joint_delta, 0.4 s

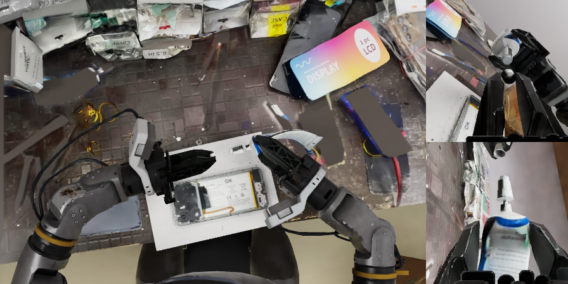R joints 7 -25 -7 -17 -49 -52 16, 250 -69 121, 64 77 -3, 8 -3 100, 44. L joints -10 46 -11 -24 -84 42 -27, 227 13 122, 28 -96 -2, -67 -21 72, 12. Camera 131 -1 852, 17 1 -99, 1 -100 -1

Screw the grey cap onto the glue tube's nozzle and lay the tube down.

R500501501499502502500456 L488492491502496502515488
